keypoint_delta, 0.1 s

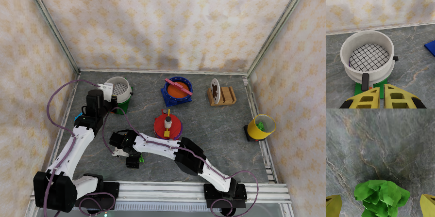R -120 967 267, -2 100 1, 8 -1 100, 76. L -227 769 503, 14 54 83, 99 0 -16, 0. Camera 995, 2 87 50, 100 -2 0

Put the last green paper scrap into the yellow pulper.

R500508501504500493505500502 L500500500
